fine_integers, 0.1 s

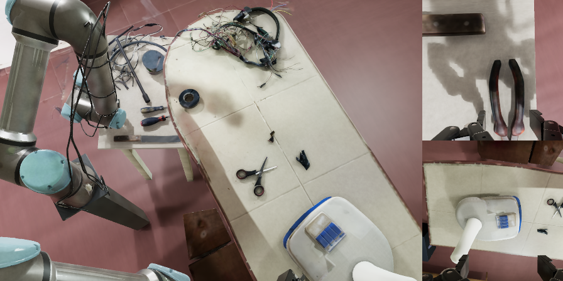R 372 -333 434, 49 -2 -87, 0 100 -2, 87. L 212 599 -278, 0 -1 -100, -85 52 0, 59. Camera 250 -163 1149, 18 27 -95, 83 -55 0
37150,-33311,43356,-50,26255,-308,8737,21203,59894,-27836,15375,-27363,88,5919

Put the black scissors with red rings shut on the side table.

37151,-33313,43354,-50,26256,-308,8746,21120,59891,-26069,15375,-27372,87,5968
